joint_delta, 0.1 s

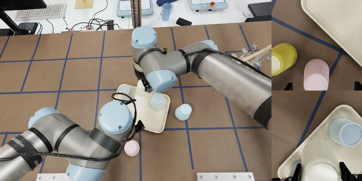R joints 112 -71 97 -116 -90 85, 504 -33 152, 0 0 -100, -89 -45 0, 61. L joints -122 -85 -125 -60 90 -60, 267 42 150, 0 0 -100, 45 -89 0, 87. Camera 181 -22 795, 42 4 -91, -2 -100 -5

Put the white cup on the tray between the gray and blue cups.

R505502511489499505459 L490506483513500490501
